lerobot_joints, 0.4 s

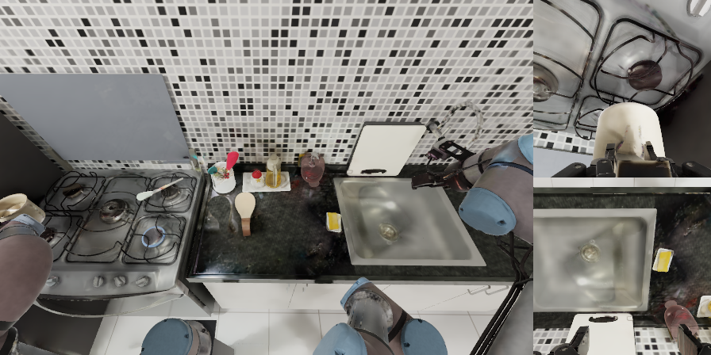R joints 45 -126 111 -95 -71 -41, 373 -397 451, 45 0 -89, 0 100 1, 87. L joints 152 -66 99 -161 -116 30, 331 981 264, 65 29 -70, -40 92 0, 32. Camera -49 71 1006, 63 1 -78, 1 -100 0
{"right_j1.pos": 44.8, "right_j2.pos": -125.9, "right_j3.pos": 111.5, "right_j4.pos": -94.6, "right_j5.pos": -71.4, "right_j6.pos": -41.3, "right_grip.pos": 100, "left_j1.pos": 151.7, "left_j2.pos": -65.9, "left_j3.pos": 99.0, "left_j4.pos": -161.2, "left_j5.pos": -115.6, "left_j6.pos": 29.7, "left_grip.pos": 37}

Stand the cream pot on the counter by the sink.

{"right_j1.pos": 44.8, "right_j2.pos": -125.9, "right_j3.pos": 111.5, "right_j4.pos": -94.6, "right_j5.pos": -71.4, "right_j6.pos": -41.3, "right_grip.pos": 100, "left_j1.pos": 147.0, "left_j2.pos": -67.4, "left_j3.pos": 103.2, "left_j4.pos": -163.0, "left_j5.pos": -117.3, "left_j6.pos": 31.8, "left_grip.pos": 0}
